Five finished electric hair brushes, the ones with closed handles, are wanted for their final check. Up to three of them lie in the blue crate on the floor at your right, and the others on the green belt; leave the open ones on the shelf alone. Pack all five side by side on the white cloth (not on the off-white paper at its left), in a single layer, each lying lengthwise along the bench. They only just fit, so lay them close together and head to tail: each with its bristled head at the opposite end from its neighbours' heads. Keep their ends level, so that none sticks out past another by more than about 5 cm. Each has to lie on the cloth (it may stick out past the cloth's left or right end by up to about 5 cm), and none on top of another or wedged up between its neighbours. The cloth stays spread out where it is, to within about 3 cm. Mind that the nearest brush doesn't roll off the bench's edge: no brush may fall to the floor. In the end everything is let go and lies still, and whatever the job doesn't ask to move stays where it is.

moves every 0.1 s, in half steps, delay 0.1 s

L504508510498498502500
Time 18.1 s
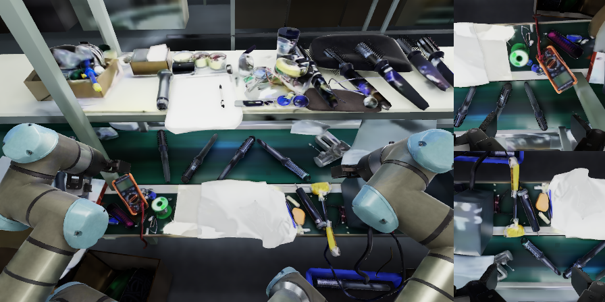C548 R589643350503588547400501504088 L408644360503588547400500506088

L514530535494496506500
L531564569487492513500
L549598600481490519500
L565630615479488527500
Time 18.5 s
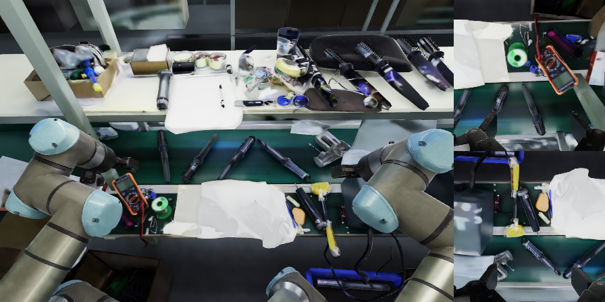C548 R589643350503588547400501504088 L411652368497591542400495503088

L578654620482486533500
L587674614484488539500
L591686600486490541500
L592686582492492542500
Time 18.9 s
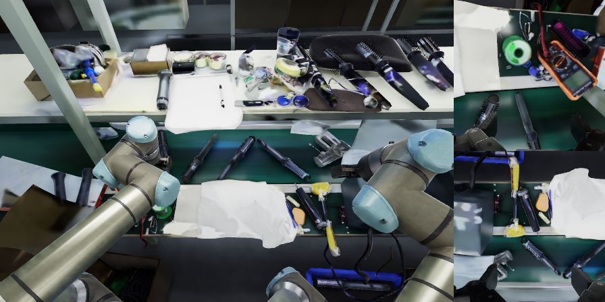C548 R589643350503588547400501504088 L425680389475592530403474497088

L585672562498494540500
L572650545500498534500
L553616528501500526500
L533574516501502516500
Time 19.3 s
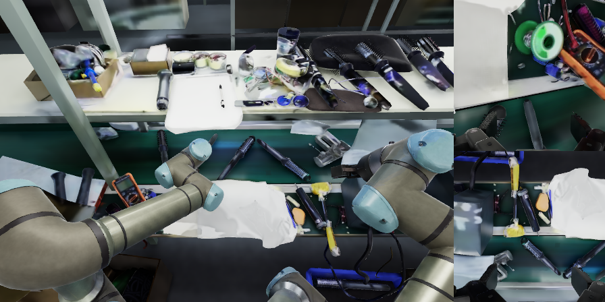C548 R589643350503588547400501504088 L439710399452584527412452495088

L516532505502500508500
L504510502
hold
hold
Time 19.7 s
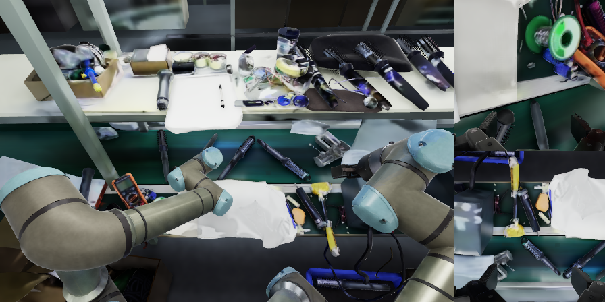C548 R589643350503588547400501504088 L443717401448581527415447495088

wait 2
L506502510496502500500
L522508537490508498500
L540518576482516499500
L553534614476522497500
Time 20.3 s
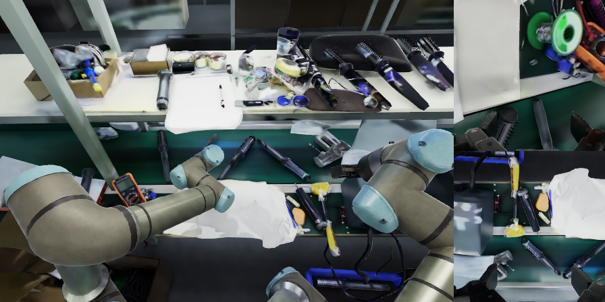C548 R589643350503588547400501504088 L445718405449582526415447499088

L556548638470526497500
L553562648468528496500
L543570646470530495500
L530572631476528493500
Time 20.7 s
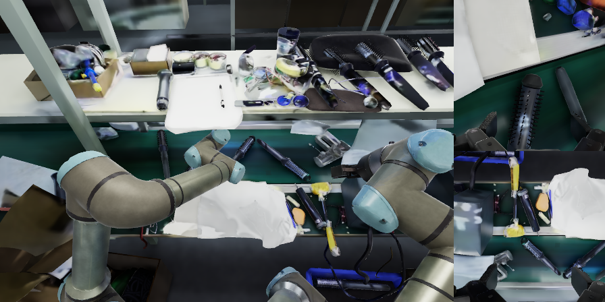C548 R589643350503588547400501504088 L455726429455587518416451523088

L517564603480524493500
L507544566488516495500
L501522528494508498500
L500506506
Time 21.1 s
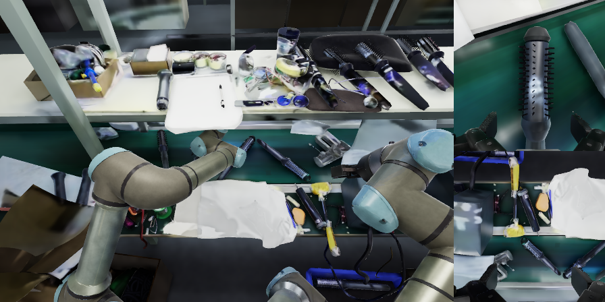C548 R589643350503588547400501504088 L458737446460590514418458539088

hold
hold
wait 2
L494508506500498500487
L489516513500498500487
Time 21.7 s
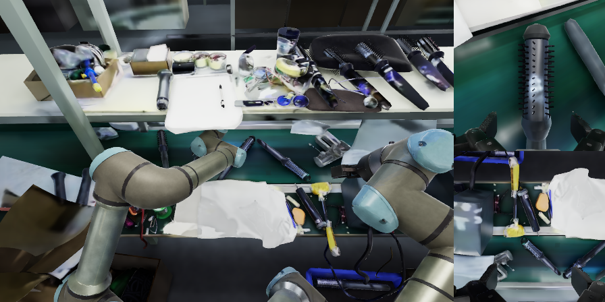C548 R589643350503588547400501504088 L458737447460591514419458540087

L483522519500498500488
L485518517
L485522513
L486526507
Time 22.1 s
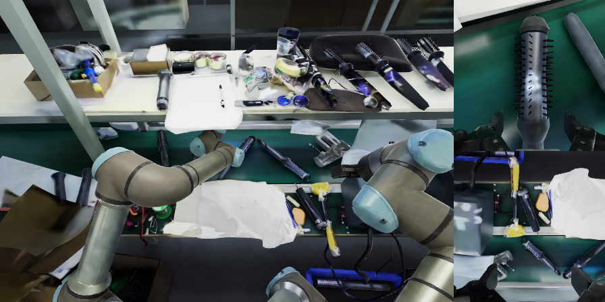C548 R589643350503588547400501504088 L456741449460591514418458539075

L484530507
L484532503
L484532505
L484532503
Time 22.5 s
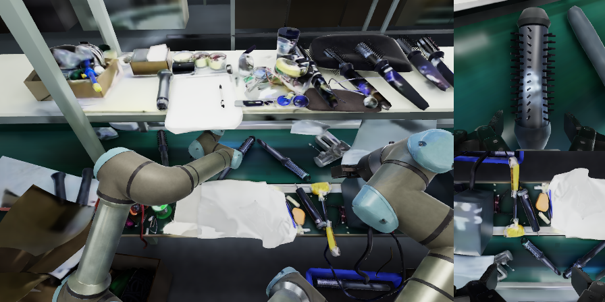C548 R589643350503588547400501504088 L453746450460591514418458539075

L488522503
L490518500
L492518502
L492514502
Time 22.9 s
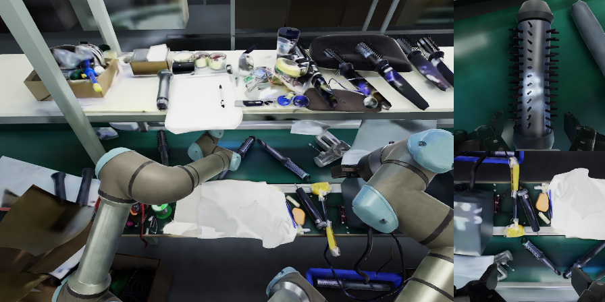C548 R589643350503588547400501504088 L452749451460591514418458539075

L494508500
L498500500500500500460
L498500500500500500460
L498500500500498500460
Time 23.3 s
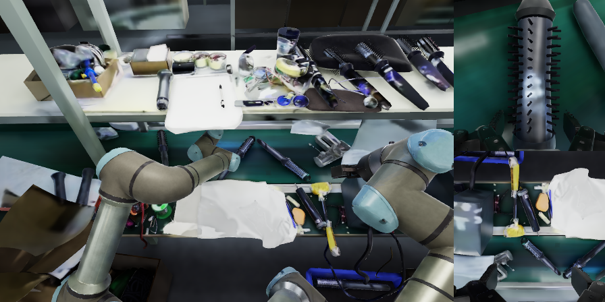C548 R589643350503588547400501504088 L451751451460591514418458539067

L498500500500498500460
L500500500500500500460
L500500500500500500460
hold
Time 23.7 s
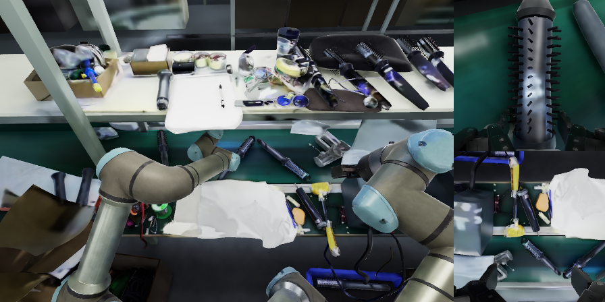C548 R589643350503588547400501504088 L451751451460591514418458539061

hold
hold
hold
L502466496500504500490
L504434490
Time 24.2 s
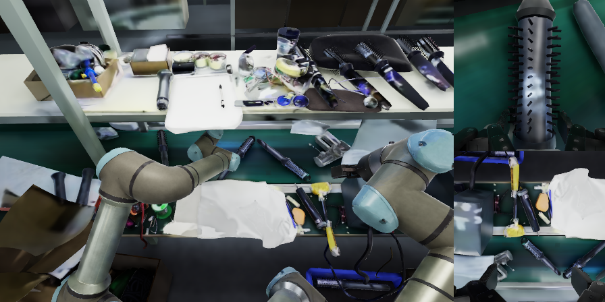C548 R589643350503588547400501504088 L451751451460590513418458539061

L516416463500522500490
L527426439502534500490
L536434422502546500490
L536434422502544500490
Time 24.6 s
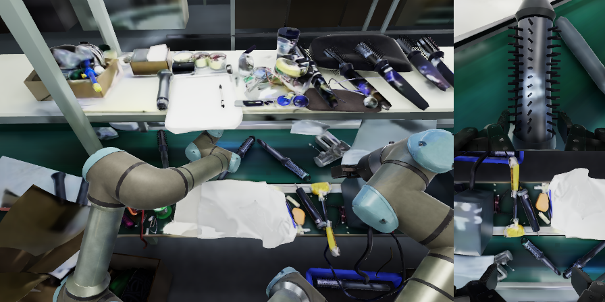C548 R589643350503588547400501504088 L454738444462590519424458550061

L533442428502542500490
L529448433502538500490
L518468461502524500490
L509484484500510500490
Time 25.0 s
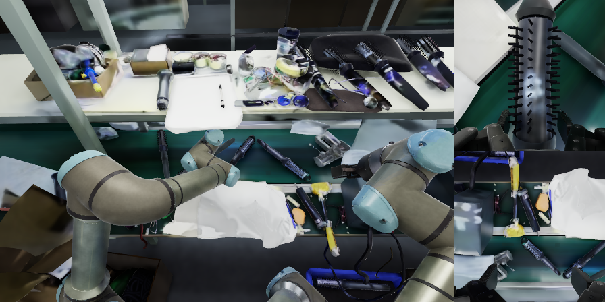C548 R589643350503588547400501504088 L458729432468590528438457565061

hold
hold
hold
hold
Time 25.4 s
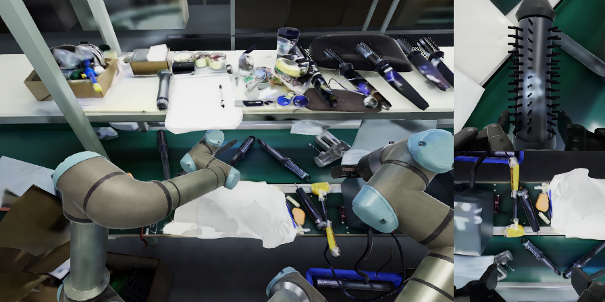C548 R589643350503588547400501504088 L460727430469590530441457568061

L510504494500506500490
L539512478498522498490
L576522454498542498490
L607524433498562498490
L618528416498572500490
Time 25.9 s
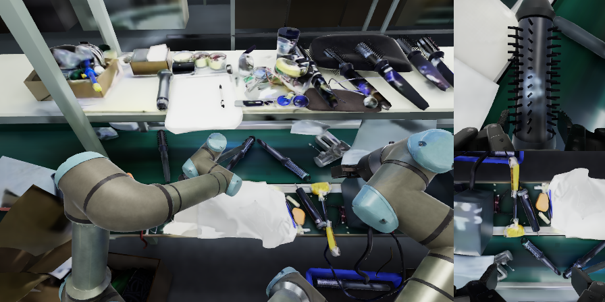C548 R589643350503588547400501504088 L468730425475591533452458577061

L616526408498576502490
L604522409500570502490
L582514420502558502490
L552508446502538500490
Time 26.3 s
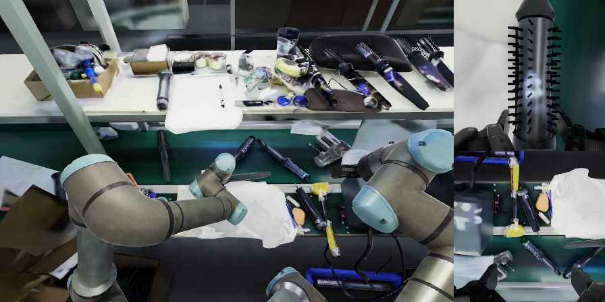C548 R589643350503588547400501504088 L488735410491591541491459591061

L523502475502518500490
L506500494
hold
hold
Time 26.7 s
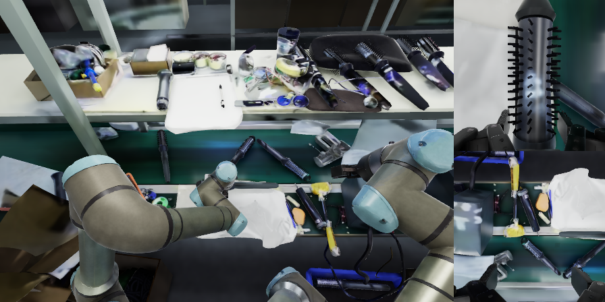C548 R589643350503588547400501504088 L492735405496591542502458591061

hold
L502504504
L500508510
L501514516
L499514516
L501510512
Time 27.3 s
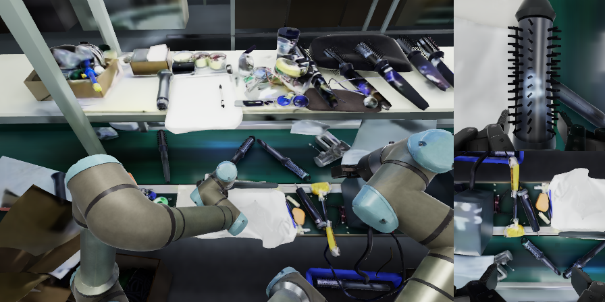C548 R589643350503588547400501504088 L493737406496590543502458591061

L500508510
L500508510
L500510510
L500508510
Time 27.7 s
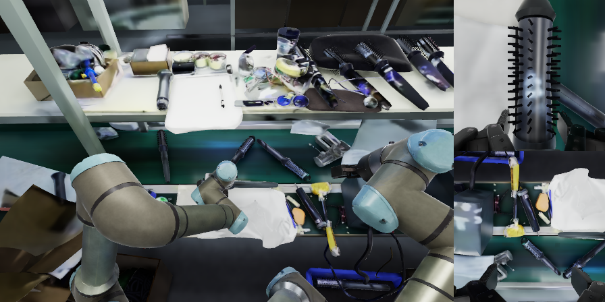C548 R589643350503588547400501504088 L493739408496590543502458591061

L500508510
L500506510
L500506508
L500504506
